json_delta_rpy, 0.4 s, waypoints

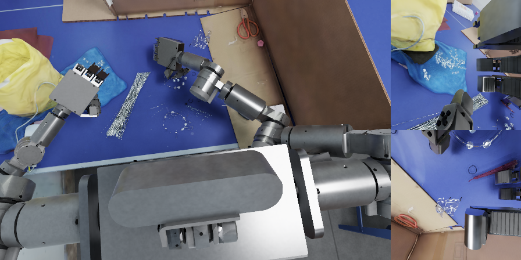R 522 10 45, 21 -49 -84, -88 -47 5, 102, tips -60 -37 151, -88 -147 147, -69 -176 144, -5 -90 65. L 381 310 169, 21 13 -97, 95 -25 17, 22, tips -57 92 119, -57 117 115, -34 140 123, -11 105 32. Camera 65 -2 910, 17 -2 -99, -12 -99 0

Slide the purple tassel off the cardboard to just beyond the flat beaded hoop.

{"right": {"position": {"x": -6.8, "y": 15.6, "z": -1.1}, "rotation": {"roll": 0.2, "pitch": -0.1, "yaw": 3.5}, "grip": 0.85, "thumb": {"thumb_x": -0.3, "thumb_y": -0.1, "thumb_z": 0.0}, "index": {"index_x": -2.9, "index_y": -4.4, "index_z": 0.4}, "middle": {"middle_x": 0.3, "middle_y": 0.5, "middle_z": 0.0}, "ring": {"ring_x": -0.1, "ring_y": 0.2, "ring_z": -0.7}}, "left": {"position": {"x": -0.2, "y": -0.1, "z": -0.1}, "grip": 0.18, "thumb": {"thumb_x": 0.2, "thumb_y": 0.4, "thumb_z": -0.6}, "index": {"index_x": 0.1, "index_y": -0.2, "index_z": -0.1}, "middle": {"middle_x": 0.1, "middle_y": -0.3, "middle_z": -0.1}, "ring": {"ring_x": 0.2, "ring_y": 0.0, "ring_z": 0.6}}}
